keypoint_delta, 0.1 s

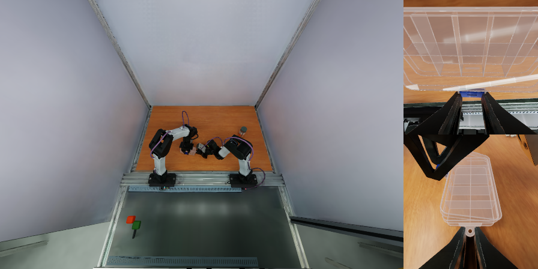R -41 954 382, -85 51 15, 19 2 98, 9. L -127 917 360, -9 92 -37, 98 2 -19, 23. Camera 967, 0 86 50, 100 0 0

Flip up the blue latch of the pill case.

R501500502502500509498500491 L501481503500505514511506511
